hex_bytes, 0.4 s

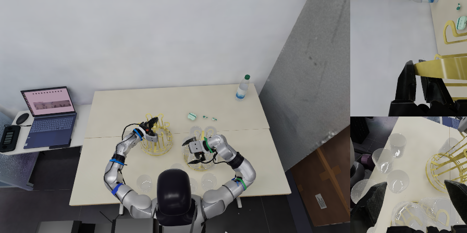R 31 887 370, -77 63 -9, -28 -21 94, 81. L -121 864 554, 67 7 74, -5 100 -6, 7. Camera 1128, -2 83 55, 100 3 0

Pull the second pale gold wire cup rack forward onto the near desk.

8BC73799099C6C96E00009398566437ED9ED807FFF
